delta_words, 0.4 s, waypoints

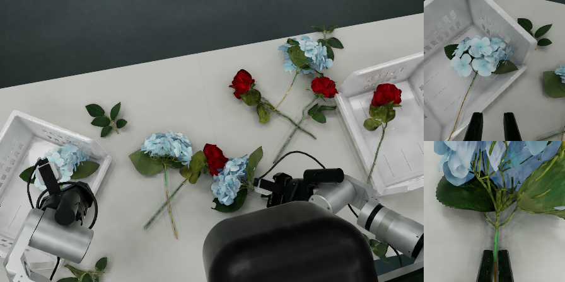R 159 1139 178, -57 81 15, 25 0 97, 4. L -340 956 146, -22 87 45, 90 0 44, 21. Camera 1158, 0 96 28, 100 0 0

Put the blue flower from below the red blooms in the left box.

R left 1 up 121 tipaway 0 close 4 L right 0 open 1
